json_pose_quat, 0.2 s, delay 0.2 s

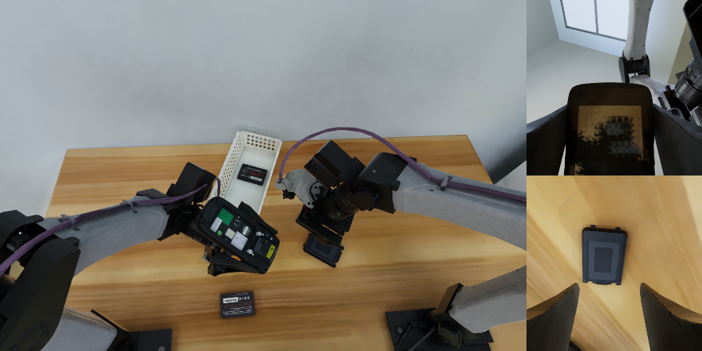R 208 -113 89, 14 26 -96, 87 -50 -1, 58. L 132 41 197, -49 -86 -11, 87 -49 -2, 75. Camera -47 72 742, 52 -7 -85, -8 -100 4
{"right": {"position": [0.208, -0.113, 0.089], "rotation": [0.078, -0.856, -0.496, -0.127], "gripper": 0.058}, "left": {"position": [0.132, 0.041, 0.197], "rotation": [0.329, 0.641, 0.381, -0.579], "gripper": 0.075}}

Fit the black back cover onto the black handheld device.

{"right": {"position": [0.193, -0.126, 0.041], "rotation": [0.063, -0.864, -0.488, -0.104]}, "left": {"rotation": [0.328, 0.641, 0.381, -0.580], "gripper": 0.034}}
